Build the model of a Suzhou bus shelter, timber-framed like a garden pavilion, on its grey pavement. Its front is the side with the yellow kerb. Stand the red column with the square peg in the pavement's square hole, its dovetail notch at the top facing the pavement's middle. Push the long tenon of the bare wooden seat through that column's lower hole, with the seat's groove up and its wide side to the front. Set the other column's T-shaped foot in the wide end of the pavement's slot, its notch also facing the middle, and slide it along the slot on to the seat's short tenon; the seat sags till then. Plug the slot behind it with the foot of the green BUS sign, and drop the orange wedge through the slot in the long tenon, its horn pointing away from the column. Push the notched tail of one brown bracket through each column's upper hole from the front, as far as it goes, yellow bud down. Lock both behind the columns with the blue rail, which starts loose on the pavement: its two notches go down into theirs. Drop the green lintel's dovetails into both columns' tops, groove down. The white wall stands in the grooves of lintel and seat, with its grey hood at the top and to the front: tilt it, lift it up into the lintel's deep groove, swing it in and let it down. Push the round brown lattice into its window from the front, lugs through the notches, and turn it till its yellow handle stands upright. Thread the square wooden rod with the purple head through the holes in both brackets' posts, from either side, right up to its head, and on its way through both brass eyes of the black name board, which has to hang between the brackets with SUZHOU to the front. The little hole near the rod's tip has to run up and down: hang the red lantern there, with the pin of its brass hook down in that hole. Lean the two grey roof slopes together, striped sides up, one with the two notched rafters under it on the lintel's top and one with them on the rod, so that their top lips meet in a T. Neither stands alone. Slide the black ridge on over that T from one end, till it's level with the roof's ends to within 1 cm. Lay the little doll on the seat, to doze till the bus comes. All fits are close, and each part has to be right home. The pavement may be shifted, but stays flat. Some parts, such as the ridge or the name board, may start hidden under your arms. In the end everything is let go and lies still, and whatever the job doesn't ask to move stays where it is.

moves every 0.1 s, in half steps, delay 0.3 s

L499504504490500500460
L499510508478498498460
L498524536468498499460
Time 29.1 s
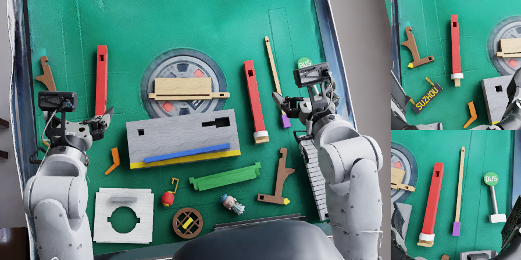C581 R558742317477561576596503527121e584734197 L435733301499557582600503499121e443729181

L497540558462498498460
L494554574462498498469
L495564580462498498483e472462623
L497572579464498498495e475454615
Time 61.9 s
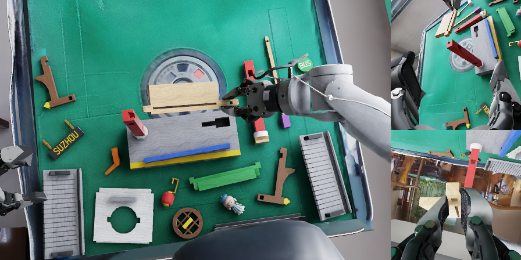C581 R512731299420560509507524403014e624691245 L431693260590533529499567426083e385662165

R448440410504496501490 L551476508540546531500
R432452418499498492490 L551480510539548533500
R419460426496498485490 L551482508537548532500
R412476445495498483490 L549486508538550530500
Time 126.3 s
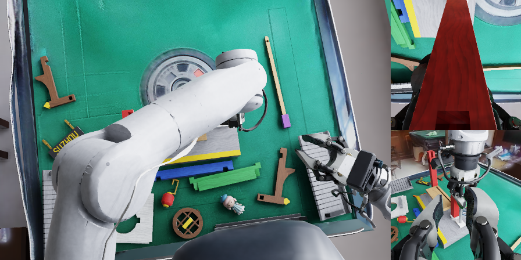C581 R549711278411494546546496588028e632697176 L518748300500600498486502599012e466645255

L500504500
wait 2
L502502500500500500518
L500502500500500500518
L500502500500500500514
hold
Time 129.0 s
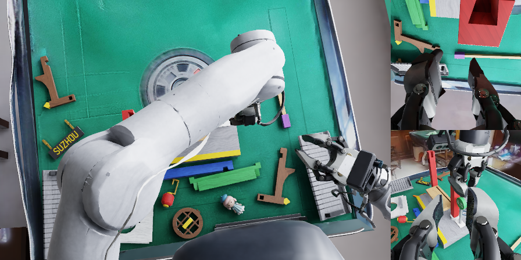C581 R549711278411494546546496588028e632697176 L523728296502599487477513596028e465639253

L440412496467450468509
L437420504469446469506
L436424508470446471500e403478472
L434430509472446475500e411476463
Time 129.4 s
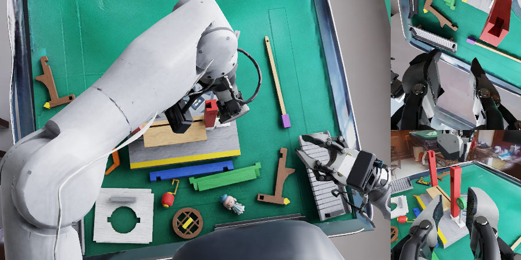C581 R549711278411494546546496588028e632697176 L512708294535588467453547575036e444634251

L429436515473442479500
L431440515473440479500
L433442515473440481500
L435446516474438484500
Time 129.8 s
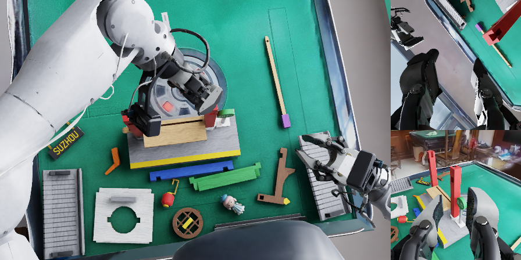C581 R549711278411494546546496588028e632697176 L501695295560574469440567544037e427632246

L435448516476438488500
L437450514477438490500e437476427
L439452514477438492500
L437458512476438496500
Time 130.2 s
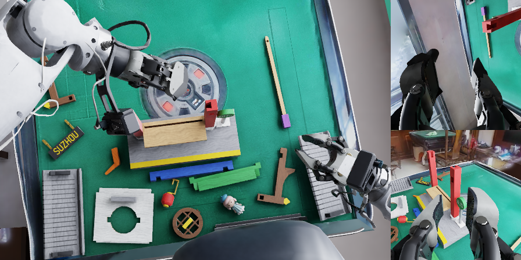C581 R549711278411494546546496588028e632697176 L486683300580560491440580495037e408629232

L439458512478438496500
L442460511478438498500
L443462511476438500500
L446466509477438502500
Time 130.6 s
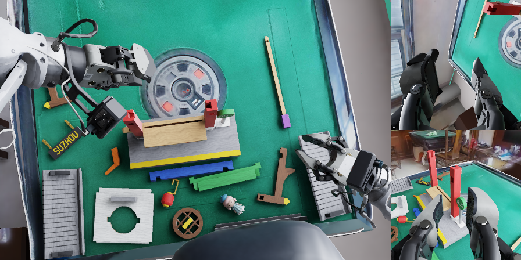C581 R549711278411494546546496588028e632697176 L473676303579559519454576455037e398627218

L448470508477440504500
L451476504477442504500
L453480504477442506500
L455484501477444506500e533436469
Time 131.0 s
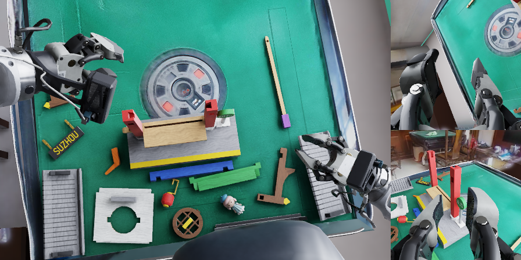C581 R549711278411494546546496588028e632697176 L462671306566565539478566428037e395624208

L458486499476446508500e549424476
L452494498474442510500
L454500497472440508500
L456508495472440510500
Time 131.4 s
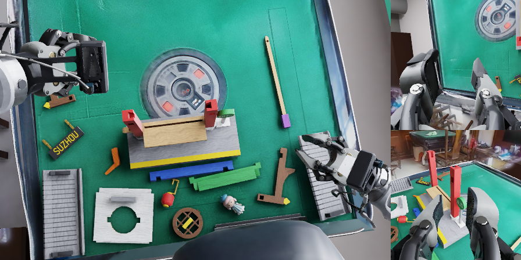C581 R549711278411494546546496588028e632697176 L453668307544575550510551414037e399615202

L456510495472440510500
L459518489470440507500
L461524488471440505500
L466538482469440503500
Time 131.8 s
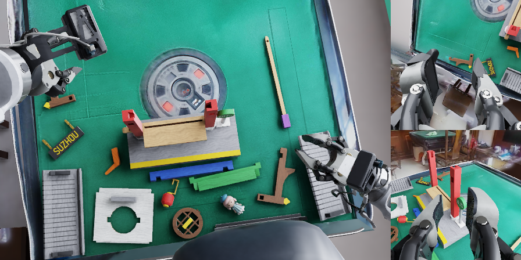C581 R549711278411494546546496588028e632697176 L444669306519587546547533418037e412603202

L471552479469440503500
L476570472469440501500e521508546
L483582467472440497500e508516548
L494600461475446494500
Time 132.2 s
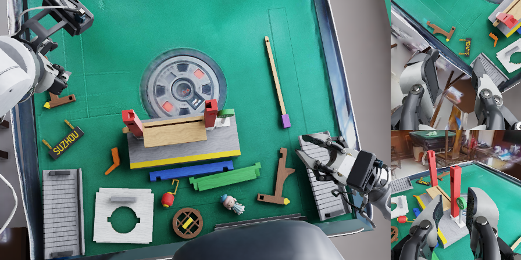C581 R549711278411494546546496588028e632697176 L438676302499595530579519442037e423598209

L499610457477450494500
L503620454481456493500
L507620457485462493500e475538541
L511618457487470494500e467546539
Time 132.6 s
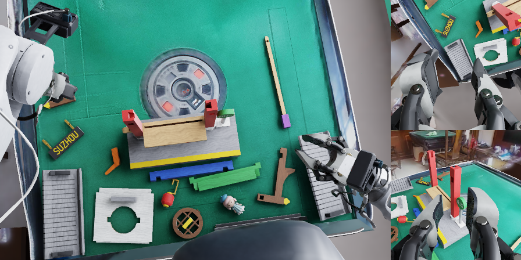C581 R549711278411494546546496588028e632697176 L436698295494599510598508482037e424602219

L519618460491476490500
L520618463493480491500
L518620464495482493500
L518620466495486495500
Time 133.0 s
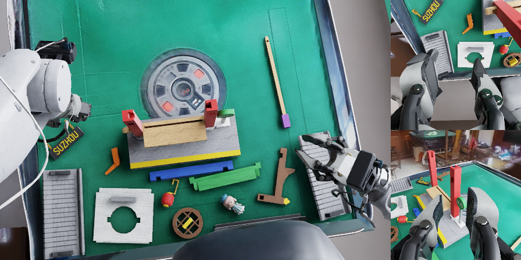C581 R549711278411494546546496588028e632697176 L437718289496600504600504502037e421609226

L520620467497486493500e469574540
L515598472497490495500e469568529
L514576476497494495500
L510554491
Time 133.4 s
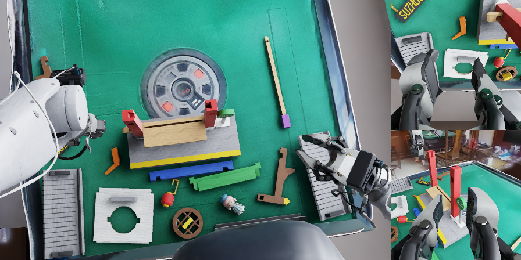C581 R549711278411494546546496588028e632697176 L440744283500600502599500514037e417621234

L505544495500496498500
L505540497
L507542495500496498500
L507542495
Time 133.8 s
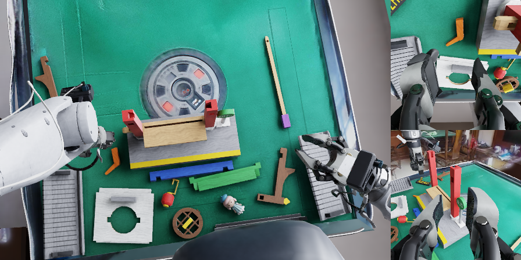C581 R549711278411494546546496588028e632697176 L442754281501600502599498517037e414629238

L505542495500498498500
L507540497501498496500
L507540495501496496500
L505542497
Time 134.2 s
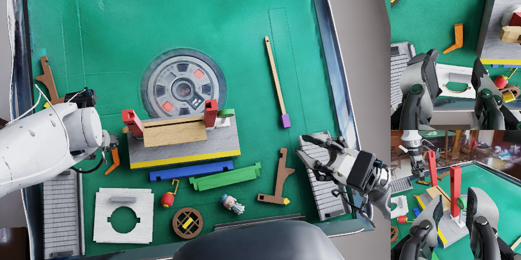C581 R549711278411494546546496588028e632697176 L442764281502600503598497519037e414636241

L507542495500498498500
L505524497e493526503
L504508499e492512499
hold
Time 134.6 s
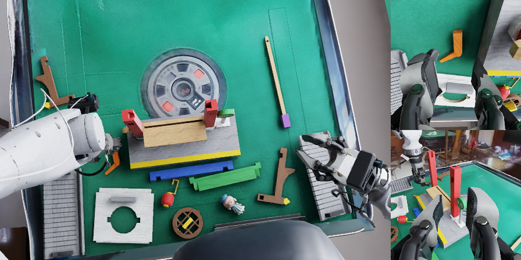C581 R549711278411494546546496588028e632697176 L443772280503600504598496521037e414641243

hold
hold
hold
L502522498
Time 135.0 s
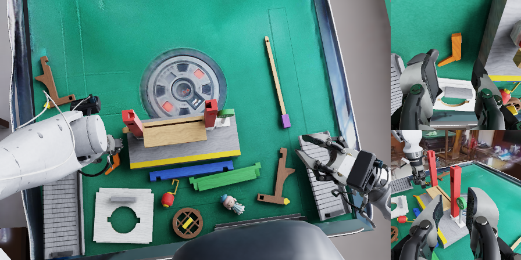C581 R549711278412494546546496588028e632697176 L443772280504600504598495521037e414644243

L502540500502498500500
L502536498
L504528499
L504526503
L504526501
L504516501
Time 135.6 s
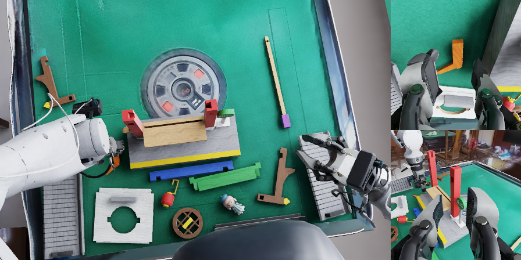C581 R549711278412494546546496588028e632697176 L443779280503600505597496522037e414648245

L504512501
L504512503e518502511
L504516501e522502514
L498516502
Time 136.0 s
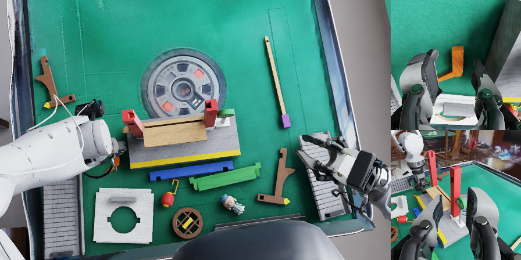C581 R549711278412494546546496588028e632697176 L444782280503600505597496522037e416651246

L498514502
L500510500500500500464
L500504500502502500464
L500500500502502500477
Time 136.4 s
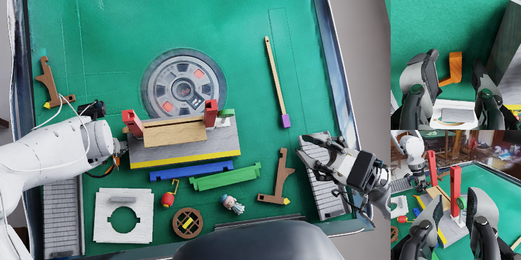C581 R549711278411494546546496588028e632697176 L444785280504600505597495522037e418652248

L500500498500500500489
L500500498500500500489
L500500498500500500489
hold
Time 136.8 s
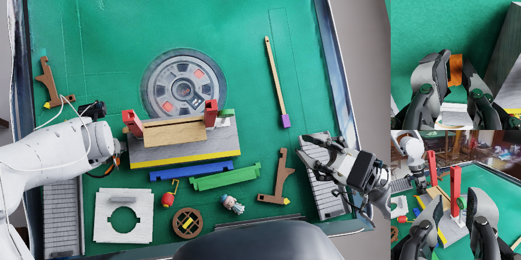C581 R549711278411494546546496588028e632697176 L444786281503600505597495522012e418652248

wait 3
L500476498
L500452498
L500428502502500498490
L498418498505500497490
L498402489512496488490
L498388486520494479490
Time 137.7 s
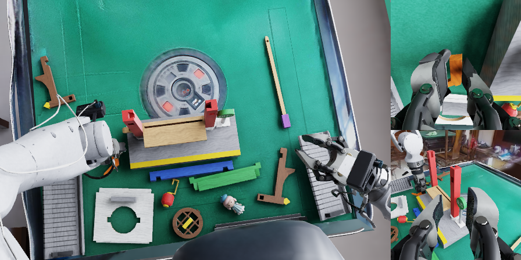C581 R549711278412494546546496588028e632697176 L444776279504600506597495522012e414644243

L494384487531490469490
L493384491541486462490e386476331
L490396488544478456490e387518309
L493406495546474455490
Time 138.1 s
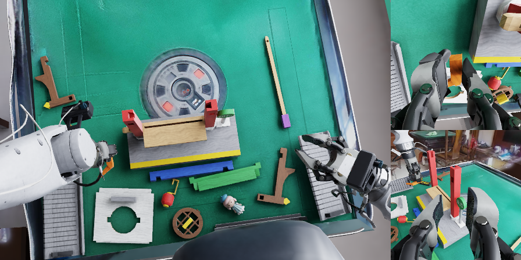C581 R549711278412494546546496588028e632697176 L444757277518597519595478523012e403635227

L490424498545470459490
L493434505545466459490
L493448507544462465490
L485462506541460470490
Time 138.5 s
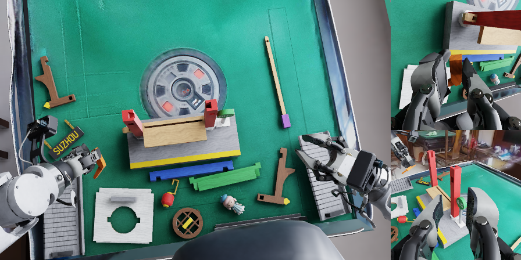C581 R549711278412494546546496588028e632697176 L442737275539572557576440525012e386637194

L491480505540460476490
L495492507540456480490
L505502509537460482490
L506508511534462487490
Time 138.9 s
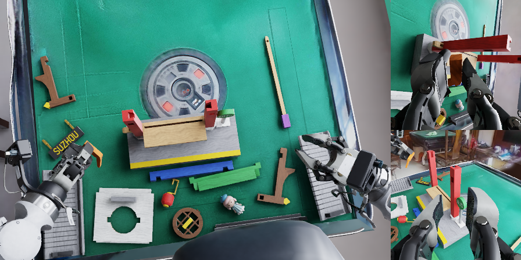C581 R549711278412494546546496588028e632697176 L439729278528541587555419520012e383650181

L505518517534462493490
L509524520533462495490
L520538528531464499490
L528546537530468501490
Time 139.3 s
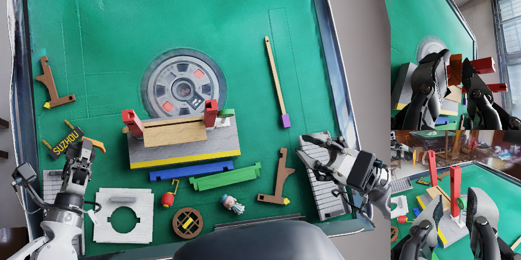C581 R549711278412494546546496588028e632697176 L440730281505514599545412510012e389680174

L537552536518482501490
L539554533506492501490
L530542527
L523534520
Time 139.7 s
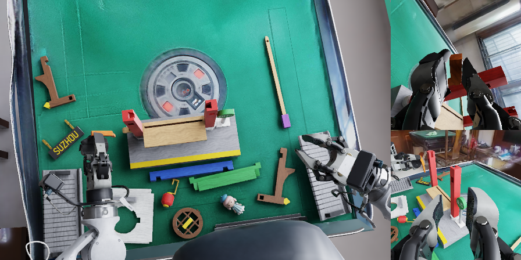C581 R549711278412494546546496588028e632697176 L445738287488498599545411504012e402706170

L513516510
L505506505
hold
hold
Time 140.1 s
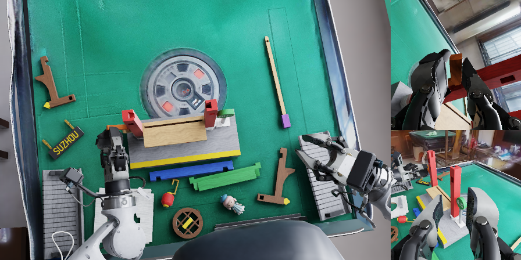C581 R549711278412494546546496588028e632697176 L450745290486497599545411504012e410714173

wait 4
L499502504494500497490
L499504506487500496490
L499500508483500495490
L499502506483500495490
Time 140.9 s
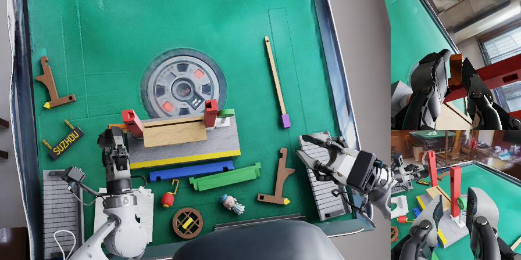C581 R549711278412494546546496588028e632697176 L451746291486501599544411507012e410714174

L499502506483500495490
L499504506483498495490
L499500504492498497490
L500500502
